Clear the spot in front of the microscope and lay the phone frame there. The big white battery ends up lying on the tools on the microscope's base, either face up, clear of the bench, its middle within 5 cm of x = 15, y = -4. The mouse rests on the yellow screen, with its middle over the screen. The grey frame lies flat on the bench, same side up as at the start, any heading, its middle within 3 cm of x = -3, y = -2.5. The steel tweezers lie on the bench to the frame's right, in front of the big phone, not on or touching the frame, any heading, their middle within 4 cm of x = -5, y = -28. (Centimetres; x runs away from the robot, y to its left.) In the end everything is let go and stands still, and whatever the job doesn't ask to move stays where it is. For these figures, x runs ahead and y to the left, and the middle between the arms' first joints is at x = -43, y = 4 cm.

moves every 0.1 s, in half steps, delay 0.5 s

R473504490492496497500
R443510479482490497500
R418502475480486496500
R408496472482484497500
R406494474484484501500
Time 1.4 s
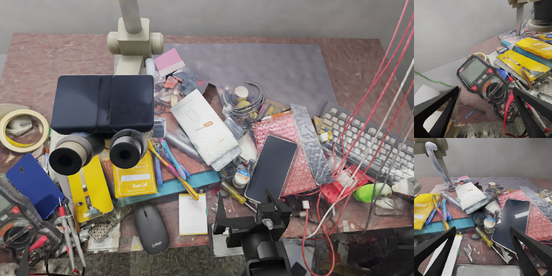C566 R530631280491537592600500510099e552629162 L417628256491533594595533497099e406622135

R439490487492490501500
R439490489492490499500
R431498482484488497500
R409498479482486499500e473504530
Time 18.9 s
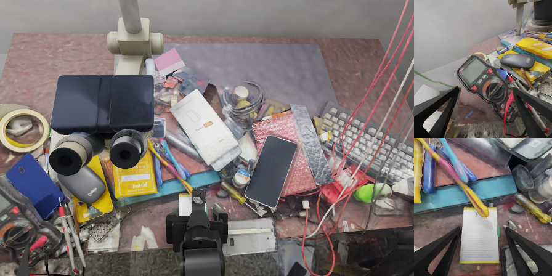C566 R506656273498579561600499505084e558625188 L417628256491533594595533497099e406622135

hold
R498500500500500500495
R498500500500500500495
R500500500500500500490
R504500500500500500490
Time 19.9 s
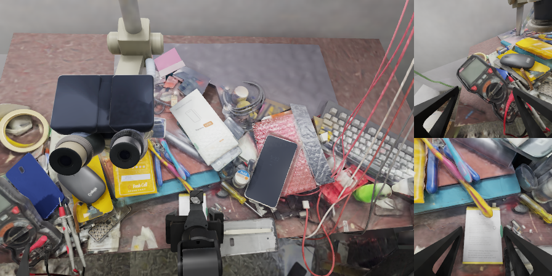C566 R505656273497579561600500505070e557625188 L417628256491533594595533497099e406622135

R502498500500500500495
R497486492500500500495
R495472484500500500505
R497468458
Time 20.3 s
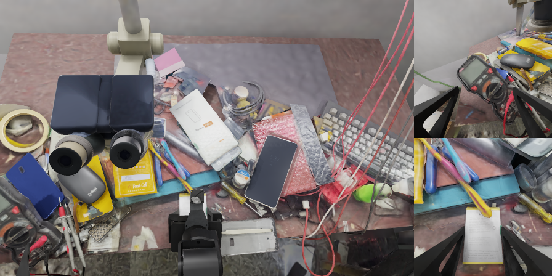C566 R505656273497579561600500505066e557625188 L417628256491533594595533497099e406622135

R493466441506496502500
R496476446504496502500
R500436476
R500390500506498500500
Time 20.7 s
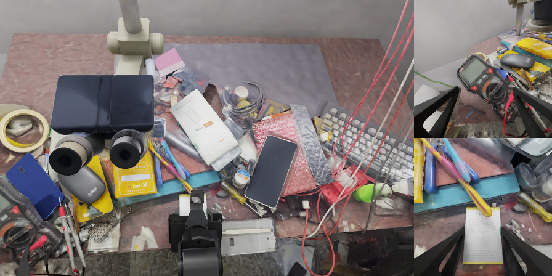C566 R506656272498581559600500503066e557625187 L417628256491533594595533497099e406622135

R495398516514498505500
R494438520516498505500
R500482502
R502490498
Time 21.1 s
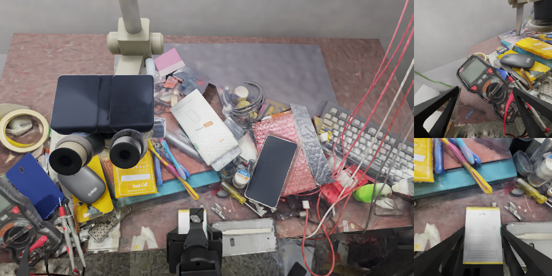C566 R506654261499583555600499504066e559626183 L417628256491533594595533497099e406622135

R502490498
R502490500
R502490500
R500494498
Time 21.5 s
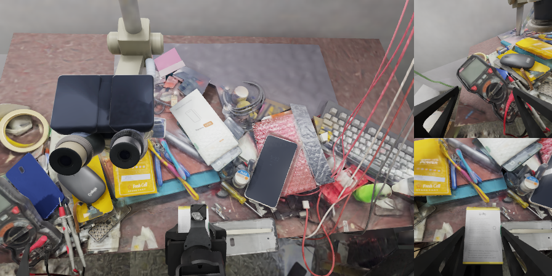C566 R505641264497580559600501504066e559625186 L417628256491533594595533497099e406622135

hold
hold
hold
hold
hold
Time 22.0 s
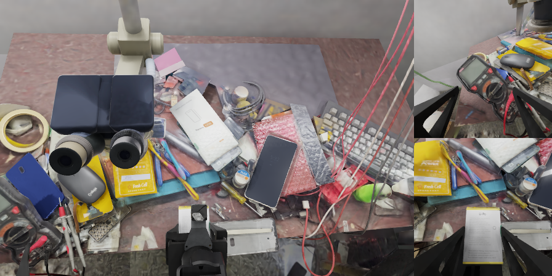C566 R505640264497580560600500505066e560625186 L417628256491533594595533497099e406622135

R499496516500492504500
R497494532499484508500
R505488557499478510500
R509476583501474512500
R514482597501474510500
R512498595497476508500
R517508564498490502500
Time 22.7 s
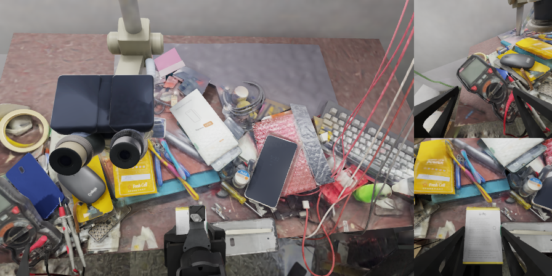C566 R503642263489581558599504513066e562624189 L417628256491533594595533497099e406622135

R513508565496490504500
R496508572495476508500
R510506573498488502500
R508502575498492498500
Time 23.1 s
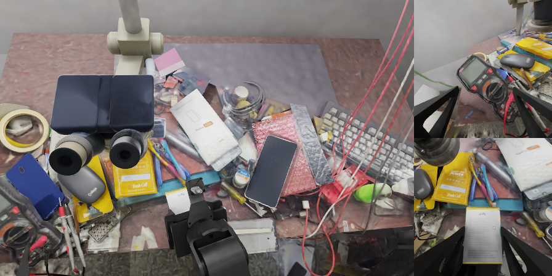C566 R499638276467579552592514537065e568618197 L417628256491533594595533497099e406622135

R485508561498486500500
R483512563496488498500
R482504551498490500500
R471508534498492500500
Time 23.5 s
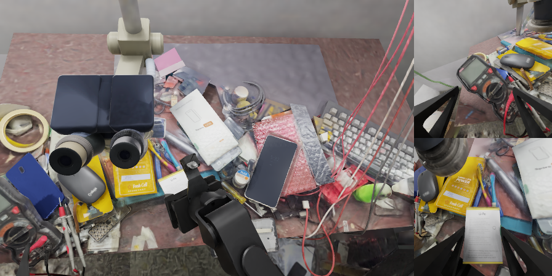C566 R498638287457578546585518549065e570614206 L417628256491533594595533497099e406622135

R468516522
R466512521498496502500
R472506522500496502500
R478504520
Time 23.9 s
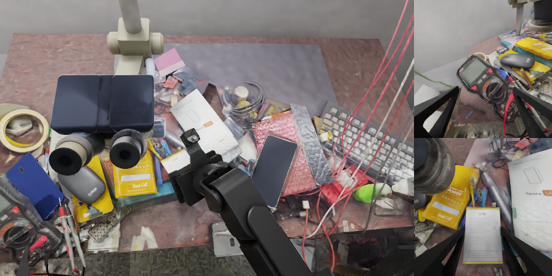C566 R497639297455578543581516557065e569609215 L417628256491533594595533497099e406622135

R478504518498498500500
R477506516
R476506518500498500500
R481504514
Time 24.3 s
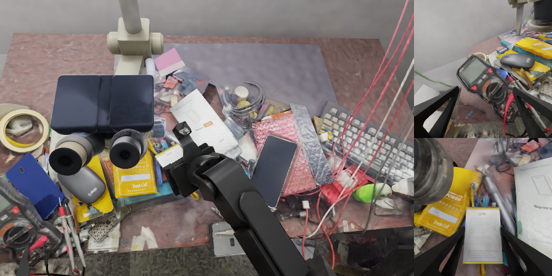C566 R493642300453578541578516560065e566607220 L417628256491533594595533497099e406622135

R485504509
R487502507
R489502507
R487502507
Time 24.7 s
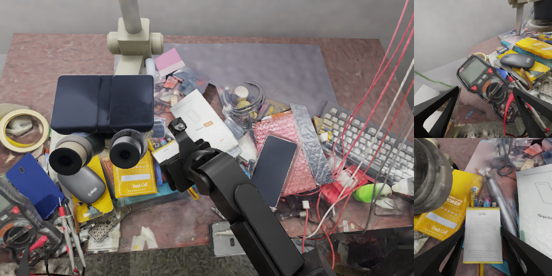C566 R491642302453578541577515562065e565606222 L417628256491533594595533497099e406622135

R492502503
R494502502
hold
hold
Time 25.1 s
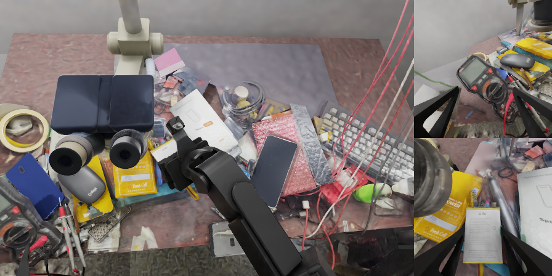C566 R491643302453578540577515561065e564606222 L417628256491533594595533497099e406622135

hold
hold
hold
R500500498500500498519
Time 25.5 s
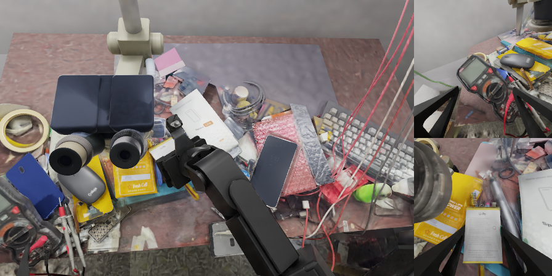C566 R490643303453578540578515561065e563606223 L417628256491533594595533497099e406622135

R500500498500500498519
R498498500500500500514
hold
hold
hold
